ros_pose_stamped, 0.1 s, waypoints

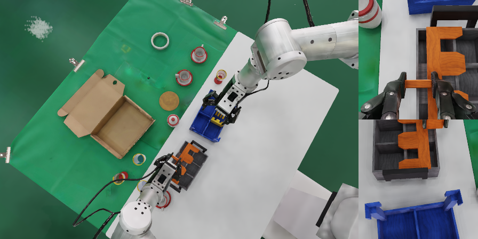R 353 -100 157, 3 33 -94, 100 -9 0, 91. L 389 132 75, -1 -51 -86, -100 1 0, 34. Camera 402 84 886, 8 -13 -99, -83 -55 0
right_pose: {position: {x: 0.3531, y: -0.1003, z: 0.1575}, orientation: {x: -0.727, y: -0.666, z: -0.125, w: 0.116}}
right_gripper: {position: 0.0909}
left_pose: {position: {x: 0.3890, y: 0.1319, z: 0.0748}, orientation: {x: 0.679, y: -0.685, z: 0.184, w: 0.188}}
left_gripper: {position: 0.0337}

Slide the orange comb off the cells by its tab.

right_pose: {position: {x: 0.3642, y: -0.1530, z: 0.1575}, orientation: {x: -0.729, y: -0.663, z: -0.124, w: 0.116}}
right_gripper: {position: 0.0901}
left_pose: {position: {x: 0.4007, y: 0.1325, z: 0.0728}, orientation: {x: 0.676, y: -0.688, z: 0.182, w: 0.188}}
left_gripper: {position: 0.0174}
